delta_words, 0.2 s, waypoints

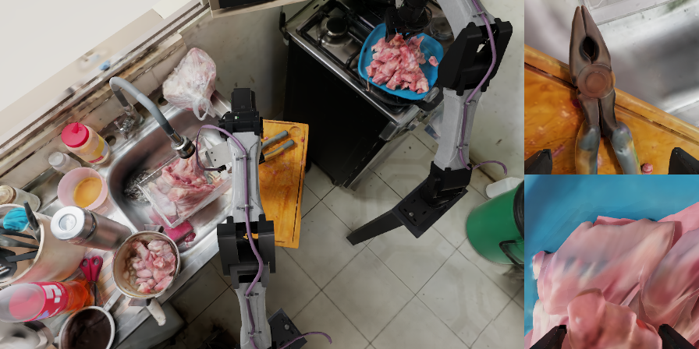R 381 803 680, 0 100 3, 100 -1 7, 41. L -58 834 330, -8 99 15, -41 -17 90, 52. Camera 1064, -1 95 31, 100 1 0

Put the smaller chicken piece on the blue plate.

R left 1 down 4 near 1 tipaway 0 close 41 L open 1
